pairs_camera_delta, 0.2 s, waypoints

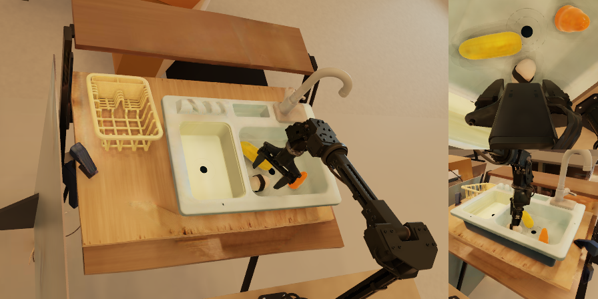R 94 50 921, -46 56 69, 72 69 -8, 55. Camera 780, 40 -45 -80

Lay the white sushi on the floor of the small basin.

position x=-5 y=+4 z=+7 rotation rx=+0.9 ry=-0.1 rz=+0.3 grip=+1
